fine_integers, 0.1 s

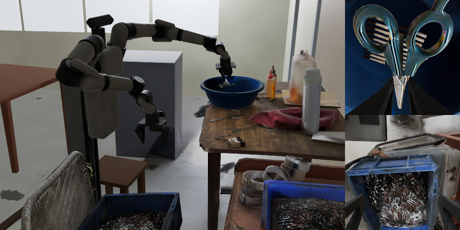R 314 -181 40, 4 0 -100, 100 1 4, 89. L 467 512 141, 5 18 -98, -95 -30 -10, 18. Camera 891 -1605 719, -31 89 -34, 94 33 0
31382,-18067,3966,21870,22184,468,8934,46703,51209,14077,-24019,17399,914,1822

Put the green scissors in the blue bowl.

31381,-18065,3967,21860,22201,479,8933,45671,53566,8896,-24678,16589,962,0
